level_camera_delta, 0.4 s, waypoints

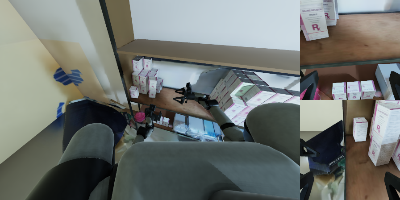R 208 460 497, -92 21 33, 34 0 94, 89. L 47 571 430, 40 26 88, 91 -1 -41, 89. Base. Camera 657, 0 72 69, 100 0 0

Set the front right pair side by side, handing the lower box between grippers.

L500500500500500500499 B520495510
